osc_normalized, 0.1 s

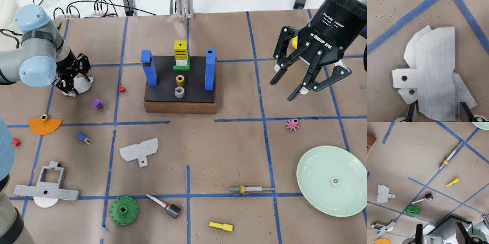R 455 -202 351, -35 42 -84, -80 -60 2, 43. L 694 364 21, 0 0 -100, 83 -56 0, 57. Camera 177 -28 802, 42 4 -91, -1 -100 -5

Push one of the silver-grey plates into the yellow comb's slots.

[0.000, 0.000, 0.000, 0.000, 0.000, 0.000, 0.03, -0.001, 0.000, -0.007, 0.000, 0.000, 0.000, -0.28]
